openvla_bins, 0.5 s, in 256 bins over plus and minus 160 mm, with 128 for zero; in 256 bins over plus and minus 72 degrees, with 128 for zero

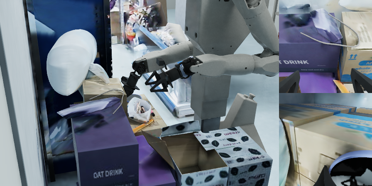R -90 32 2164, -42 88 24, 83 26 50, 0. L 48 -31 1696, -89 45 -7, -27 -40 88, 74. Camera 998, 0 -90 -44

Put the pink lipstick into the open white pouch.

158 125 134 128 128 128 0 137 136 168 117 156 132 91
